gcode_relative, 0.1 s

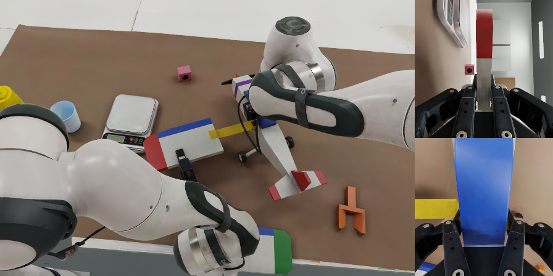R 502 -125 103, 0 0 -100, 41 -91 0, 57. L 366 103 91, 91 41 0, 1 -1 100, 17. Camera -4 8 856, 49 3 -87, 9 -100 2

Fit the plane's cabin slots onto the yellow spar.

T1 G91 G1 X0.0 Y0.0 Z0.0 A0.0 B0.0 C0.0 S16.7
T2 G91 G1 X1.0 Y-2.2 Z0.0 A0.0 B0.0 C0.0 S0.0
